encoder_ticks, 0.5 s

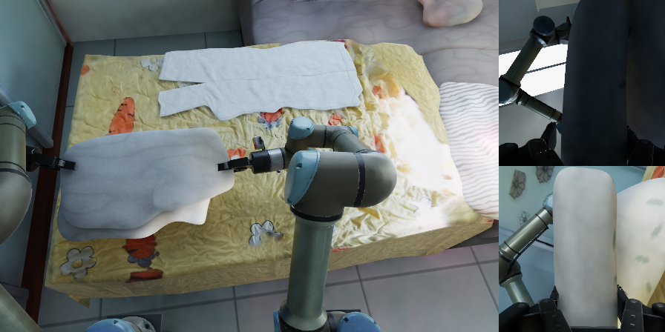R joints 86 -46 90 -31 -17 59, 507 54 123, -20 98 6, 31 12 -94, 57. L joints 118 -52 75 -43 -142 91, 477 472 196, -14 -97 -21, 30 16 -94, 70. Camera -4 -6 1125, 46 -4 -89, -3 -100 3
3026,1523,3069,1699,1860,2714,57,3395,1461,2900,1556,435,3084,70

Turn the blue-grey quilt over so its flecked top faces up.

3024,1491,3080,1729,1859,2622,17,3395,1405,2917,1547,437,3128,30
